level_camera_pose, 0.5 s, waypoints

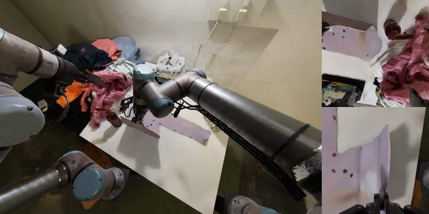R -167 545 266, -28 95 -14, -39 -25 -89, 9. L -334 333 363, 10 87 47, -98 0 20, 88. Camera 757, -8 84 54, 100 10 0
R458636316472595486461475411009 L417583341510587547402500520088

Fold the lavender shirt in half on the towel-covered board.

R463636326470593481458469414000
